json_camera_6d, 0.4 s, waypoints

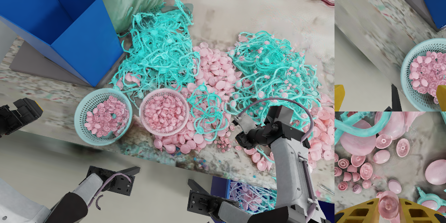R 318 108 664, -6 16 99, 86 -49 13, 17. L -434 21 455, -24 -13 96, 84 -53 14, 94. Camera 752, 0 -28 -96
{"right": {"position": [0.318, 0.108, 0.664], "rotation": [-0.504, -0.857, 0.111, 0.862, -0.491, 0.128], "gripper": 0.017}, "left": {"position": [-0.434, 0.021, 0.455], "rotation": [-0.493, -0.838, -0.236, 0.835, -0.531, 0.141], "gripper": 0.094}}

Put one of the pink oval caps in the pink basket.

{"right": {"position": [0.319, 0.102, 0.659], "rotation": [-0.504, -0.859, 0.091, 0.862, -0.495, 0.108], "gripper": 0.003}, "left": {"position": [-0.434, 0.021, 0.454], "rotation": [-0.495, -0.836, -0.238, 0.833, -0.534, 0.143], "gripper": 0.094}}
